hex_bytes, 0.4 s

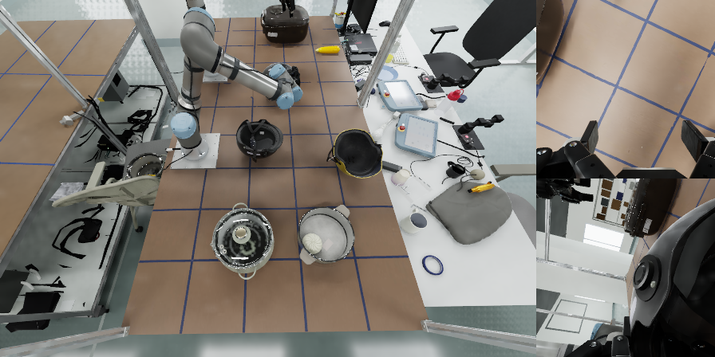R 25 774 1170, -34 18 92, 30 95 -8, 24. L 115 649 1544, 15 99 6, 44 -1 -90, 87. Camera 993, -1 87 49, 100 1 0

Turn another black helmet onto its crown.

81E7D88447197B484EFE9800800800800800800011
